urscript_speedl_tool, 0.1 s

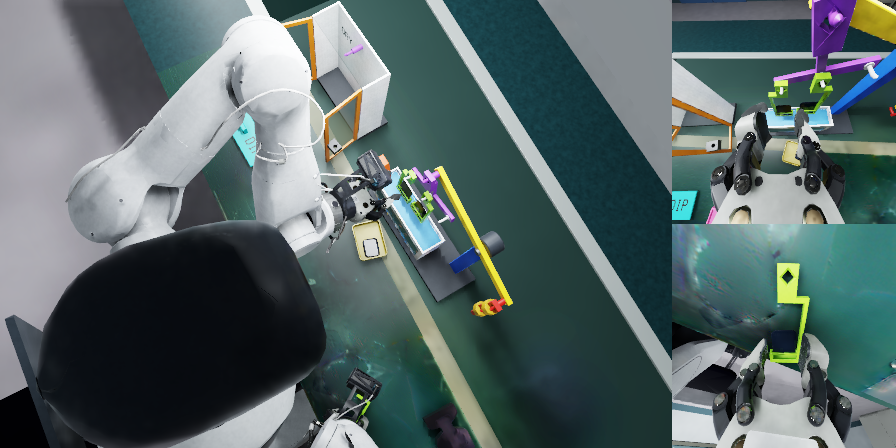R 26 1189 -167, 7 99 10, 86 -1 -51, 44. L 109 971 310, 78 43 45, 49 2 -87, 34. Camera 1213, 0 97 23, 100 0 0

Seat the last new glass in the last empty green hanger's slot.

speedl(in_tool([0.000, 0.000, 0.000, 0.00, 0.00, 0.00]), a=5) # right
rq_move(158) # right
speedl(in_tool([0.000, 0.000, 0.000, 0.00, 0.00, 0.00]), a=5) # left
rq_move(179) # left
